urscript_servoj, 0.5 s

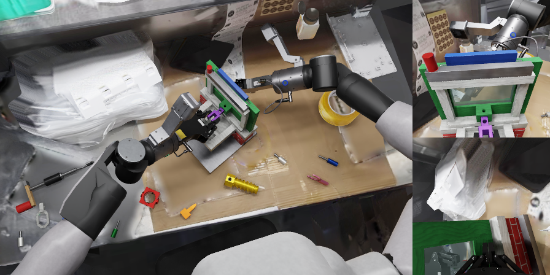R joints 46 53 -63 -76 122 44 5, 512 -135 108, 33 79 -51, 3 -55 -84, 0. L joints -46 37 72 -95 -46 21 -18, 448 -73 118, 29 -81 -50, -94 -34 0, 23. Camera 108 61 1099, 29 -10 -95, -34 -94 0
servoj([0.7981, 0.9235, -1.0953, -1.3268, 2.1250, 0.7695, 0.0892]) # right
rq_move(255) # right
servoj([-0.8004, 0.6447, 1.2506, -1.6549, -0.8101, 0.3704, -0.3127]) # left
rq_move(173) # left

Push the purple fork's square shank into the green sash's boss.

servoj([-0.8085, 0.6111, 1.2530, -1.6317, -0.8086, 0.3798, -0.3063]) # left
rq_move(255) # left
